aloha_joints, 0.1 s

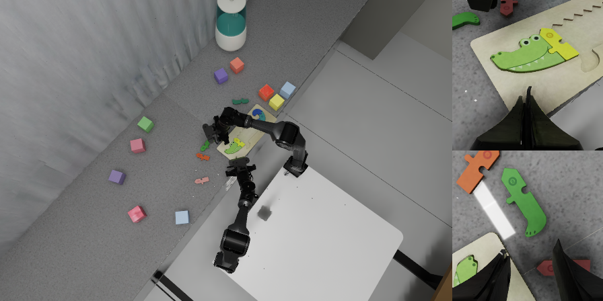R joints 17 107 -90 11 67 -43, 387 -146 48, 16 22 -96, 87 -50 3, 41. L joints -69 104 -60 77 26 -99, 237 -109 17, 63 -45 -63, -61 -79 -5, 0. Camera 80 183 1365, 17 -22 -96, -79 -61 0
[-1.212, 1.809, -1.049, 1.338, 0.452, -1.721, 0.00, 0.295, 1.874, -1.568, 0.189, 1.167, -0.753, 0.42]

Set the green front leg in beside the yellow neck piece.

[-1.213, 1.813, -1.053, 1.313, 0.460, -1.699, 0.00, 0.291, 1.894, -1.616, 0.268, 1.167, -0.912, 0.42]
